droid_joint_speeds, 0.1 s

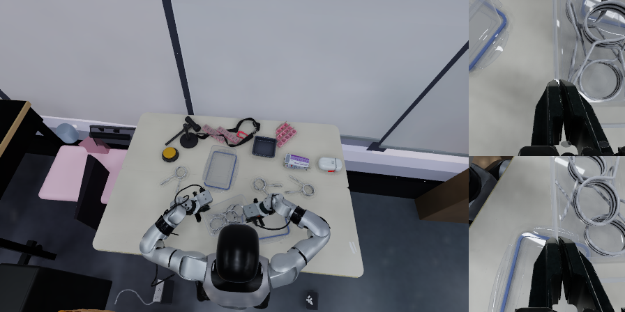R joints -73 -61 67 -16 38 23 63, 210 -33 99, -30 56 -77, 90 43 -3, 2. L joints -31 68 -12 -29 -35 64 -53, 255 137 95, 23 -55 -80, -90 -44 4, 2. Camera -98 10 1175, 49 3 -87, 6 -100 1

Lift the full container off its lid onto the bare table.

[-0.14, 0.70, -0.02, 0.54, -0.21, 0.03, 0.21, 1.00, 0.72, 0.26, 0.56, 0.26, 0.00, -0.46, -0.19, 1.00]
